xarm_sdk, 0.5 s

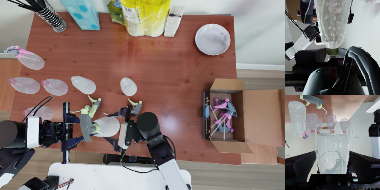R 281 9 198, 6 96 -27, -100 7 1, 72. L 279 19 306, 16 -98 -7, 99 16 0, 28. Camera 310 -146 713, 18 7 -98, 6 -100 -6
right.set_servo_cartesian([281.1, 9.2, 198.0, 177.7, 74.0, -96.2])
right.set_gripper_position(694)
left.set_servo_cartesian([278.7, 19.2, 306.2, 178.4, 85.7, 97.9])
left.set_gripper_position(269)

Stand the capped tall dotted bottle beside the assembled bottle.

right.set_servo_cartesian([283.1, 8.3, 197.6, 177.5, 73.9, -72.0])
right.set_gripper_position(301)
left.set_servo_cartesian([281.6, 18.5, 302.7, 187.1, 85.4, 91.1])
left.set_gripper_position(0)
